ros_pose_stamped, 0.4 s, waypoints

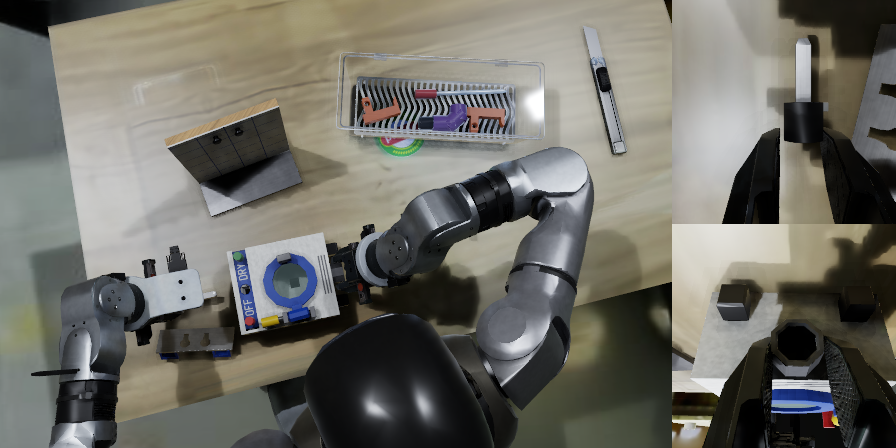R 173 -23 49, 15 48 -87, -96 27 -2, 26. L 239 188 31, -8 -32 -95, -97 25 0, 20. Camera 100 19 931, 15 -8 -99, -46 -89 0
right_pose: {position: {x: 0.1735, y: -0.0231, z: 0.0485}, orientation: {x: -0.587, y: 0.768, z: 0.150, w: 0.211}}
right_gripper: {position: 0.0260}
left_pose: {position: {x: 0.2391, y: 0.1875, z: 0.0311}, orientation: {x: 0.604, y: -0.779, z: 0.103, w: 0.129}}
left_gripper: {position: 0.0200}

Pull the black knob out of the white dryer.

right_pose: {position: {x: 0.1669, y: -0.0215, z: 0.0483}, orientation: {x: -0.586, y: 0.767, z: 0.163, w: 0.203}}
right_gripper: {position: 0.0000}
left_pose: {position: {x: 0.2376, y: 0.1831, z: 0.0233}, orientation: {x: 0.604, y: -0.778, z: 0.103, w: 0.135}}
left_gripper: {position: 0.0000}
